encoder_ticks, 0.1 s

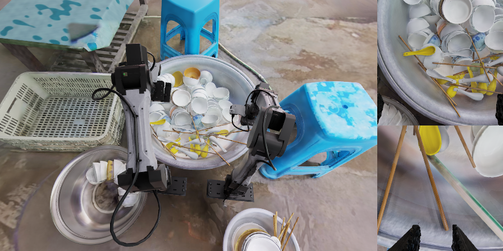R joints -13 107 74 -54 -4 -92, 340 -222 303, 7 6 -100, 98 -20 5, 29. L joints 12 77 100 -84 7 10, 276 194 568, 48 -1 -88, 0 -100 2, 94. Camera -115 41 1101, 45 2 -89, 8 -100 2
1897,3260,2886,1434,2000,997,29,2188,2923,3183,1088,2126,2157,94

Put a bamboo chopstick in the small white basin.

1920,3315,2903,1436,2042,869,28,2188,2923,3183,1088,2126,2157,94
